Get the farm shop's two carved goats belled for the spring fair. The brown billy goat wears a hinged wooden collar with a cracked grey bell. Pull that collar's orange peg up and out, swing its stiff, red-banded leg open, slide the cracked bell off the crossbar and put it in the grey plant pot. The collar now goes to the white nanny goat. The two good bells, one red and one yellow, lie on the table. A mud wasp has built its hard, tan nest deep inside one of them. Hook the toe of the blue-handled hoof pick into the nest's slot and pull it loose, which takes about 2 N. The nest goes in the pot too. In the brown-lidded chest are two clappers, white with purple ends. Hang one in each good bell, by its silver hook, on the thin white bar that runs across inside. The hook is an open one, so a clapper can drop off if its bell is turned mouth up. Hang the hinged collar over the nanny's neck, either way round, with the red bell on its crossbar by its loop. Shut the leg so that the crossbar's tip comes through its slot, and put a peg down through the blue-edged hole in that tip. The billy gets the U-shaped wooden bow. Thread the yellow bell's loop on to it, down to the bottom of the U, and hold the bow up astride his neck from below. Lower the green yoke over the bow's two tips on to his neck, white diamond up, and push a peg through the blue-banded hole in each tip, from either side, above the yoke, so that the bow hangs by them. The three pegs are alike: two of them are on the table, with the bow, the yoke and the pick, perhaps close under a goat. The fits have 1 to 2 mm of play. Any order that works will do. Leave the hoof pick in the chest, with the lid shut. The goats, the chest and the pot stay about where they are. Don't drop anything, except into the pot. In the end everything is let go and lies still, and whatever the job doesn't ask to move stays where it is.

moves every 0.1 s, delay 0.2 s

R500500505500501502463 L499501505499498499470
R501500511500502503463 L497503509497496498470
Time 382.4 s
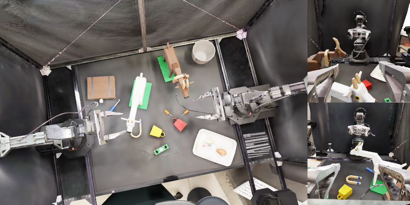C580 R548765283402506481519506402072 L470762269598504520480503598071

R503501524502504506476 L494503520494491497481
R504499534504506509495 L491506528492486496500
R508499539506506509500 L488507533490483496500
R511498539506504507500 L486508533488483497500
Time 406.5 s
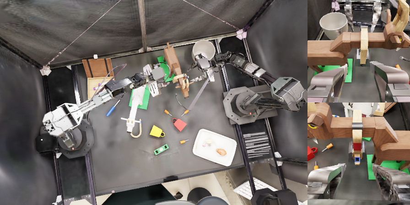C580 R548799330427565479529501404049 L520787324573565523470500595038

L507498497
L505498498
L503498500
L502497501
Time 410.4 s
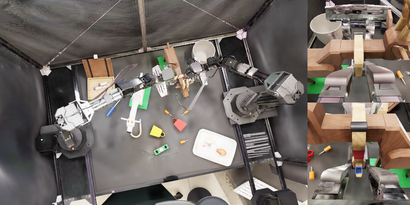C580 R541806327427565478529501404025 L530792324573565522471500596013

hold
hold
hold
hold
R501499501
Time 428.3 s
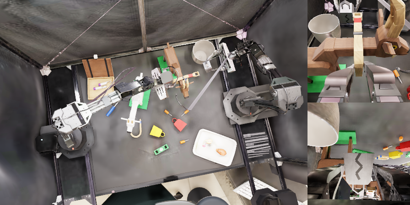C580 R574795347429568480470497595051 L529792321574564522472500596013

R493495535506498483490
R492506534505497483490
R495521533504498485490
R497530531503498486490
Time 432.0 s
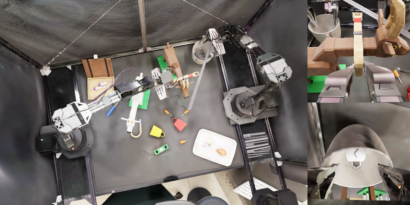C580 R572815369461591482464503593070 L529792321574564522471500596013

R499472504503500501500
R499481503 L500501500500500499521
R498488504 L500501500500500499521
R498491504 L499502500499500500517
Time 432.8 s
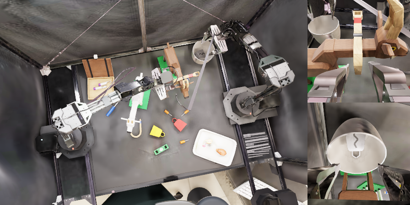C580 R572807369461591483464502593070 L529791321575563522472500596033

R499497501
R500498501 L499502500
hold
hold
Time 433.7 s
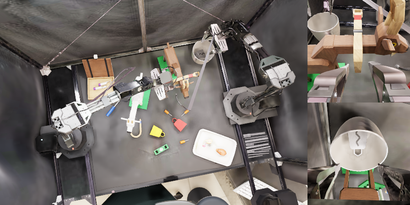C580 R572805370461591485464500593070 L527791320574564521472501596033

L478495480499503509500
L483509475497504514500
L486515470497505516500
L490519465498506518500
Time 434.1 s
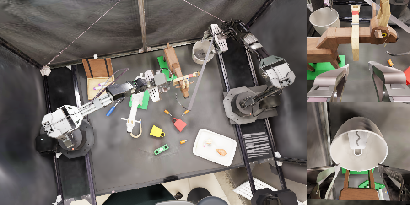C580 R572805370461591485464500593070 L519789316569569519472501596033

L492519464498507518500
L492518465498506519500
L494518467498505519500
L494521466498505519500
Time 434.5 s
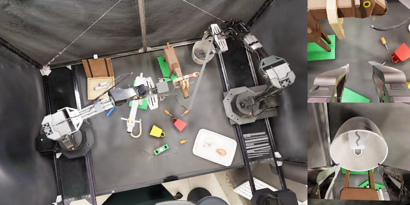C580 R572805370461591485464500593070 L513797304551585511478500598033

L493522465498506519500
L493522465498505519500
L493522466498505520500
L492521466498504520500
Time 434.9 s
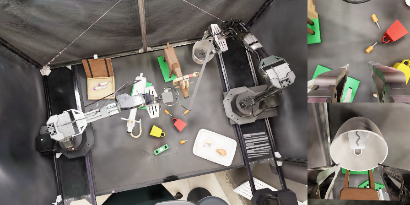C580 R572805370461591485464500593070 L509805293529595506483499599033

L490521465498504520500
L488521465498504519500
L487521465499504518500
L491513476500503512500
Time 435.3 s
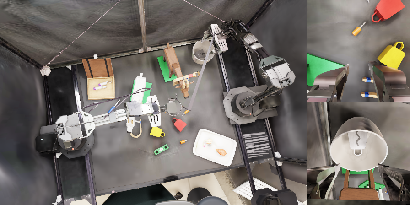C580 R572805370461591485464500593070 L505812283508600502487499599033

L490513476500503512500
L485514474499503513500
L486513475499503512500
L483515473499503513500
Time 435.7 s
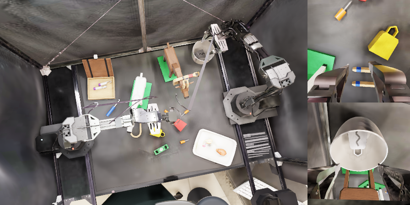C580 R572805370461591485464500593070 L499818273489599500490499599033

L478517471499503514500
L476518472499502514500
L477517474499503513500
L479515478499502511500
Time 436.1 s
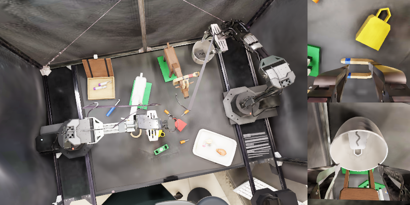C580 R572805370461591485464500593071 L493821266477597499493499600033

L481513482500501509500
L484511485500501508500
L486510487500501507500
L489508489500501506500
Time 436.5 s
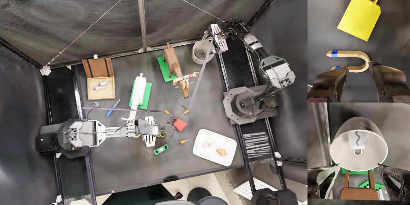C580 R572805370461591485464500593071 L487826259466594498495500600033

L490507491500501505500
L491507492500501505500
L491507491500501505500
L491507491500501505500
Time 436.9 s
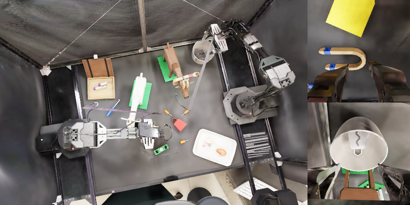C580 R572805370461591485464500593071 L484827257462592498495500600033

L490506491500501505500
L493505494501501504500
L495504495501501503500
L496503496
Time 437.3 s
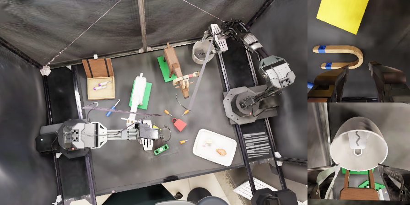C580 R572805370461591485464500593071 L482828255459591498495501600033

L496503497
L497503497
L498502497
L498502499
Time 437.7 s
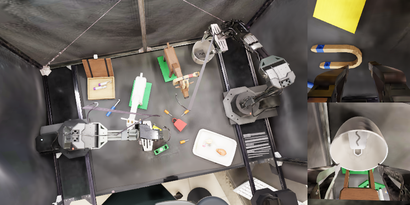C580 R572805370460591485464500593071 L482829254458591498496500600033

hold
hold
hold
hold
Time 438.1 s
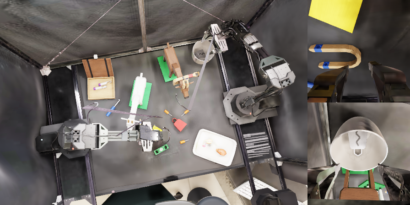C580 R572805370460591485464500593071 L481829254457590499496500600033

L499503500
L497506500
L495511499
L495514499
L495513499
L497509500
L498507499
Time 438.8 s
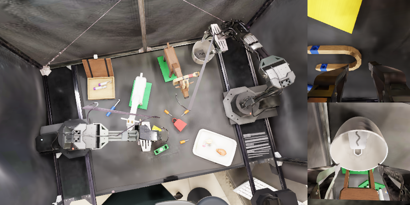C580 R572805370461591485464500593071 L479833254457590499496500600033

L497507499
L497508500
L497508499
L498506499
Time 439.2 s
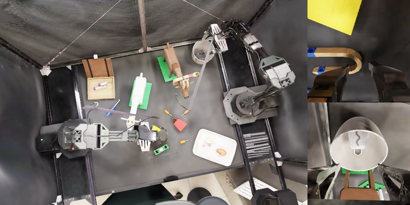C580 R572805370461591485464500593071 L478835254457590499496500600033

L498505499
L499505499
L499503499
L499502499
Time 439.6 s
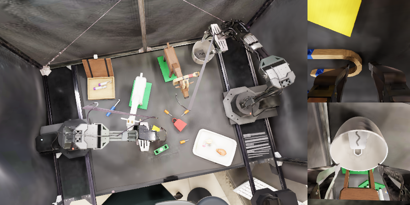C580 R572805370461591485464500593071 L477838254457590499496499600033

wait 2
L500501499499500499495
L499501499499500500495
L500501499500500499492
L500501500500500499492
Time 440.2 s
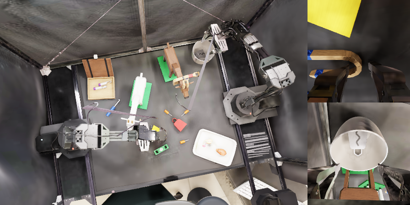C580 R572805370461591485464500593071 L477838254457590498496500600030

L499501502500500500492
L500501502500500500492
L500501503500500500492
L500501503500500500492
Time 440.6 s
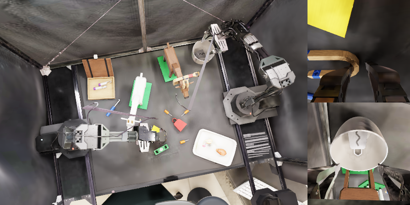C580 R572805370461591485464500593071 L477838253457590498496500600021

L499501503500500500492
L500501503500500499494
L500501503500500500495
L500501504500500500495
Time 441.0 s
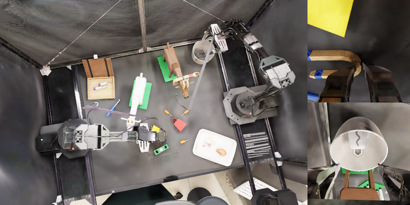C580 R572805370461591485464500593071 L477838253457590498496500600010

L500501504500500499495
L500501504501500499495
L500501503500500499506
L501501504
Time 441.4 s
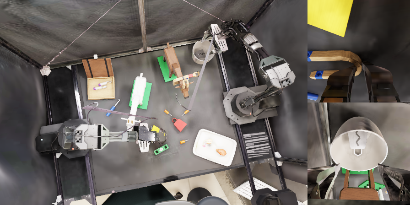C580 R572805370461591485464500593071 L477838253457590498496500600009

L501501504
L501501504
L500501503
L500501504
L501501503
L501501503
R501498493501498500500 L501496503500500499490
R503496487502496499500 L500491504
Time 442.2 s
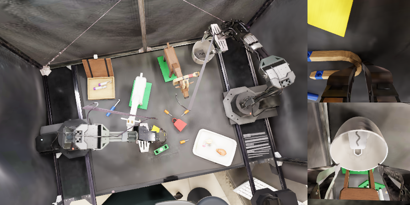C580 R572805370461591485464500593071 L477838253457590498496500600009

R507496473503491498500 L501483500
R508496462503487498500 L504475496500500497491
R508496465502488498500 L505476495500501495491
R508498463502487497500 L510479485500502491491
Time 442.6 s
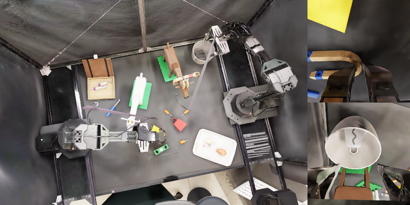C580 R573803364462592486457496590071 L476835253456590498496500600009

R510500460503485497500 L512483474499504488491
R509501463503487497500 L511486472499504488491
R509501462503486497500 L509488470499504486491
R510501460503485497500 L509489471498504484491
